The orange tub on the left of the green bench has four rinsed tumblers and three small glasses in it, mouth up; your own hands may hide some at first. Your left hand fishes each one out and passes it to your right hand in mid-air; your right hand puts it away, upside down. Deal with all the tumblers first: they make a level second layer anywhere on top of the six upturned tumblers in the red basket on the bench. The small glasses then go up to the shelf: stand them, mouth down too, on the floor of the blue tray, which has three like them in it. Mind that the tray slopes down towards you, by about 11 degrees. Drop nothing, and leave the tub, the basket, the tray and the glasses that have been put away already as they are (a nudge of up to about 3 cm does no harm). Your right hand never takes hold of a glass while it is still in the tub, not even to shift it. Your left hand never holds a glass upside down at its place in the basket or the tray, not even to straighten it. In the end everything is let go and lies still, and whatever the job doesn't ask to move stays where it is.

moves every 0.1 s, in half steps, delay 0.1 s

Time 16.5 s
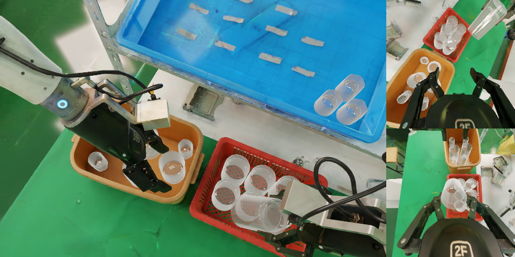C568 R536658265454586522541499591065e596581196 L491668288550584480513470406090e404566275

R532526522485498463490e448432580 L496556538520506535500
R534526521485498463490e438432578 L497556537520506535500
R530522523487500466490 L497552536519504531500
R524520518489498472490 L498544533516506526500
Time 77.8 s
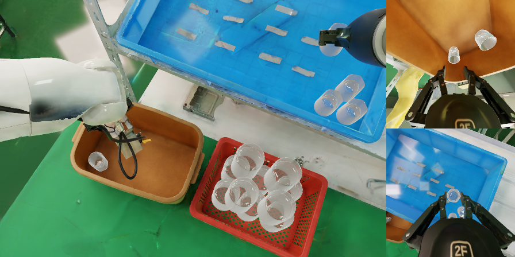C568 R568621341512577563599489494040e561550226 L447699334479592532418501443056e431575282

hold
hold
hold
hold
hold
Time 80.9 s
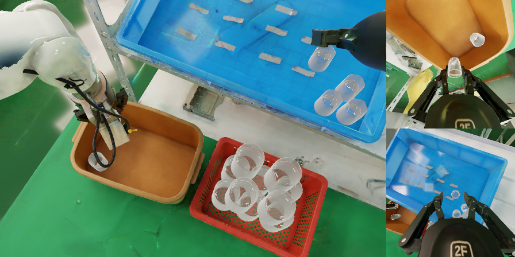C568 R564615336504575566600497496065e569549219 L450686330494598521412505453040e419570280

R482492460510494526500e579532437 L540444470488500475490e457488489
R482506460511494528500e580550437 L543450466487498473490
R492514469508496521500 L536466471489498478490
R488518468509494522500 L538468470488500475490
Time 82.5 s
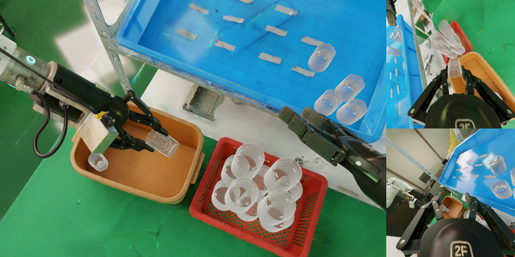C568 R543624303442526577570565531069e600595171 L487657301570570484437550441040e394582274

R477514464507498523500 L531480475489498478490
R477518464506498521500 L529480476490500480490
R467518455514498525500 L542470469487500473490
R469528458507498523500 L531480471488500479490
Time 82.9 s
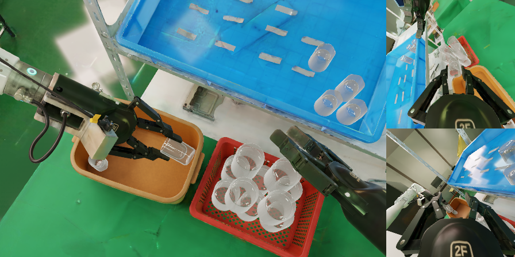C568 R538627294437509577557572539069e598607164 L495652295582554479447556436040e391589273

R470520462507500523500 L532478472489500478490
R469520458514500525500 L540470471487500473490
R467526459509498522500 L534478472487500477490
R474516467507498519500 L529480476491500482490
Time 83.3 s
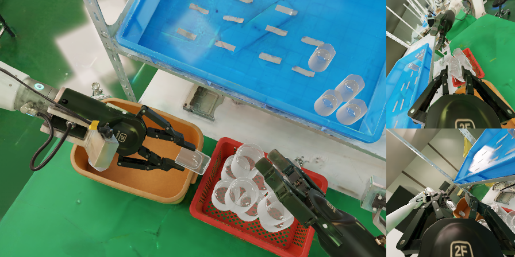C568 R532633286436493577545577544069e592619159 L501648289589538475456558431040e391597272

R480510471508498516500 L529478476493500483490
R479514474506498515500 L524480480492500486490
R483508479507500512500 L520486486493500488490
R486508482506500510500 L518486486496500489490
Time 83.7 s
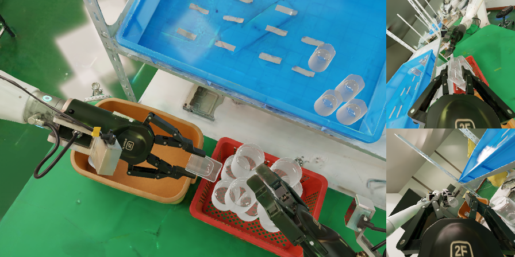C568 R528636281437482576537579549069e587628158 L506645285593527474463559428040e390602271

R491504488503498507500 L513490489497502493490
R492502490502498506500 L510490492498502494490
R491502488504498505500 L513490489497500493490
R490504487502498506500 L514488486497500493490
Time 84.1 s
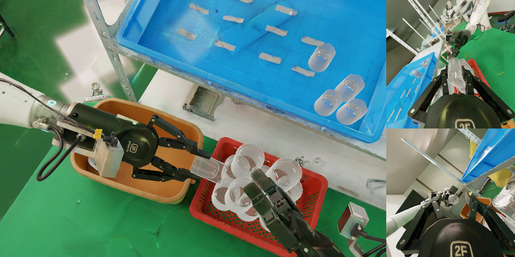C568 R527637279438477575533579551069e584633158 L509643283594522473466559427040e391605270

R489504487502498506500 L511490489495500493490e504504500
R492504490502498506500 L510490494498500494490
R495502493 L507494495
R496500495 L505494496
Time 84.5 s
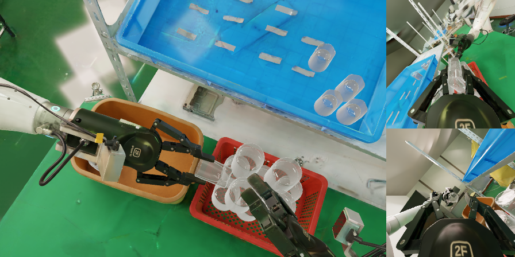C568 R525638277438474574530580552069e582635159 L510642282595518473468559426040e391606270

R497498497 L504496499
R497498497 L504496499
R497498497 L504496499
L503496497
L503496497
L503496497
L503496497
L503496497
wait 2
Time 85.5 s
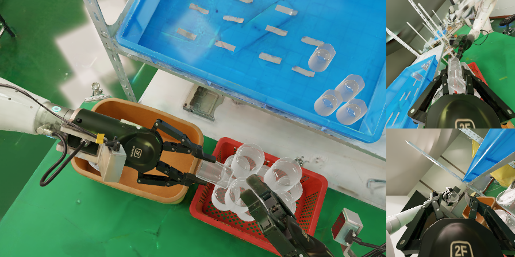C568 R525638276438474574529580553069e581636159 L511642281595518473468559426040e391606270

R486504503
R472506505
R456506513
R448504520
R458502519
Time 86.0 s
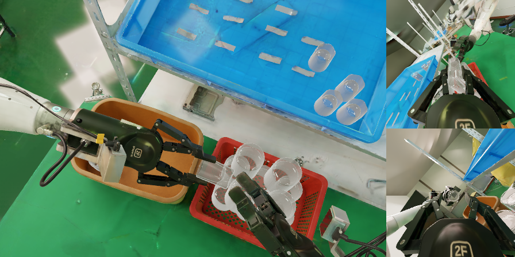C568 R519638278438474574529580553069e580637159 L511642281595517473468559426040e391606270

R471502513
R483502507501500502460
R492502501501500502460
R498504501500500500460
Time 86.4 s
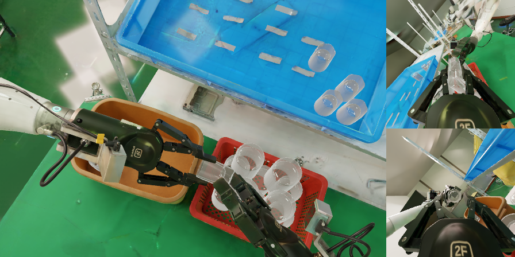C568 R514638281438473574529580553050e578639160 L511642281595517473468559426040e391606270

R498500501500500500460
R498500501502500499463
R498500501502500499463
R497498499500498500463
